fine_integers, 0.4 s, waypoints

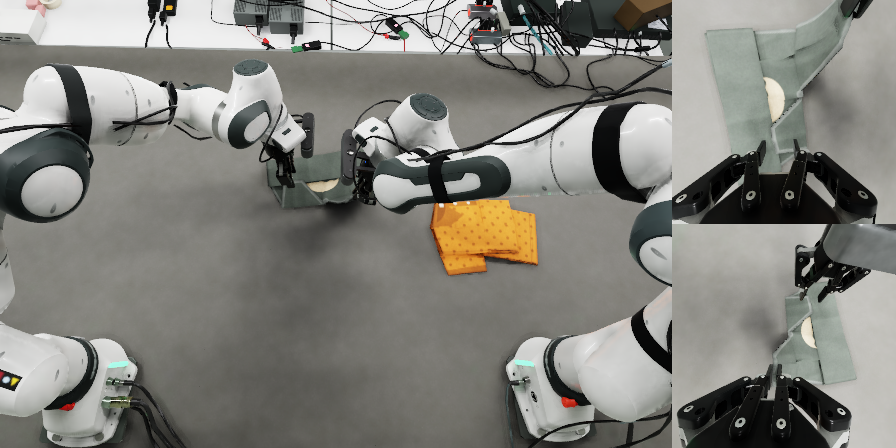R 409 -79 124, 0 28 -96, 100 -1 0, 11. L 492 96 55, -18 -16 -97, -98 1 18, 49. Camera -49 4 1023, 39 -3 -92, -1 -100 3
40917,-7916,12443,-20810,-20613,-2900,1104,49217,9594,5549,20529,-20460,-171,4931

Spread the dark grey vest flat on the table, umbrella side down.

41026,-7988,12325,-20687,-20709,-2900,5,48544,9364,7221,20487,-20094,-380,4899
